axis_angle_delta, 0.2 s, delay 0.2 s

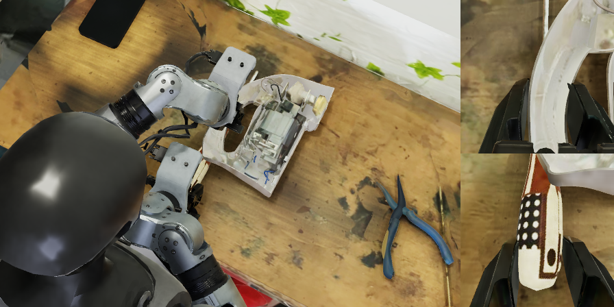R 221 22 16, 64 2 -76, 4 -100 0, 30. L 358 20 29, 41 -4 -91, -2 -100 3, 27. Camera -34 -184 962, 33 17 -93, 46 -89 0

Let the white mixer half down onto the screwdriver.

right position: 0.0 0.0 0.0; rotation: -0.55 0.82 0.17 0.5; gripper: 4.7
left position: -0.1 0.2 -0.4; rotation: 0.86 0.07 0.51 0.6; gripper: 4.2
